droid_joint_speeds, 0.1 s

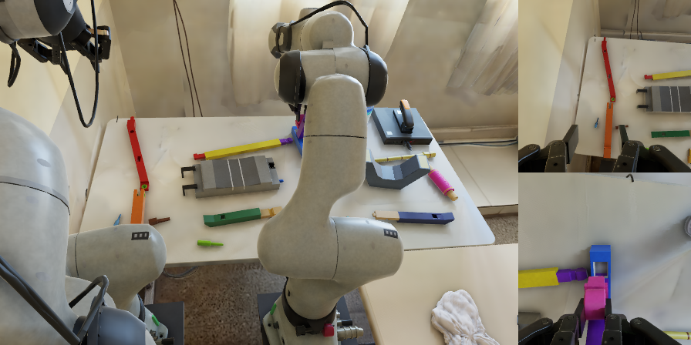R joints -7 47 -4 -73 0 104 -16, 662 -329 105, -26 -2 -96, 11 -99 -1, 22. L joints 10 -63 -4 -139 -5 101 2, 312 223 530, 42 4 -90, 9 -100 0, 48. Camera -317 -1 922, 66 -13 -74, -12 -99 7

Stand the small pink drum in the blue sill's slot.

[0.00, 0.00, 0.00, 0.00, 0.00, 0.01, 0.00, 1.00, 0.00, 0.00, 0.00, 0.00, 0.00, 0.00, 0.00, 0.46]
